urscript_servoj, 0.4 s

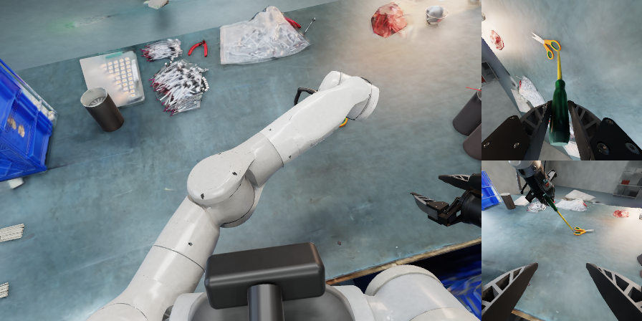R joints -131 -62 166 -130 19 50 77, 254 -401 283, 75 32 -59, 39 -92 0, 82. L joints 5 -118 -16 -35 45 33 -78, 554 -213 263, 59 1 -81, -71 48 -51, 24. Camera 1 4 914, 53 1 -85, -10 -99 -8
servoj([-2.2936, -1.0848, 2.8945, -2.2710, 0.3343, 0.8650, 1.3453]) # right
rq_move(0) # right
servoj([0.0910, -2.0676, -0.2854, -0.6179, 0.7859, 0.5832, -1.3563]) # left
rq_move(179) # left

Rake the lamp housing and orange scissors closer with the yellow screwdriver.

servoj([-0.1357, -2.0189, -0.0291, -0.6754, 0.3474, 0.8047, -1.5623]) # left
rq_move(255) # left
